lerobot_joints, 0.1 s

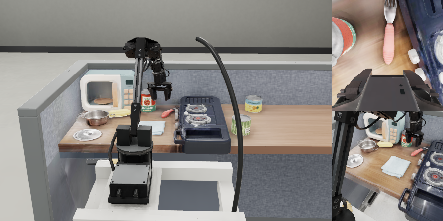R joints -4 36 -23 -7 76 19, 427 -50 82, -2 -12 -99, -39 -91 12, 42. Camera -903 -114 530, 94 3 -35, 3 -100 0
{"j1.pos": -3.7, "j2.pos": 36.2, "j3.pos": -23.4, "j4.pos": -7.1, "j5.pos": 75.7, "j6.pos": 18.9, "grip.pos": 84}

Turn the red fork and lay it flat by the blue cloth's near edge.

{"j1.pos": -4.4, "j2.pos": 38.0, "j3.pos": -25.3, "j4.pos": -8.7, "j5.pos": 76.8, "j6.pos": 19.5, "grip.pos": 82}
